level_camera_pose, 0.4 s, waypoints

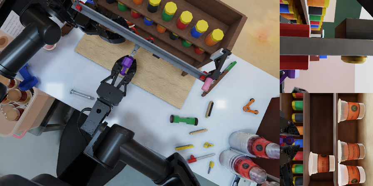R 20 602 160, 48 12 87, -88 0 48, 19. L -2 542 232, 86 -25 -44, -45 1 -89, 27. Camera 840, 9 99 9, 100 -9 0
R505650290548512587412500548019 L500635308586475456455501411027

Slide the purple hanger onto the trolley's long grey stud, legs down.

R506650291548512587412499548000 L500635308586475456455501411000
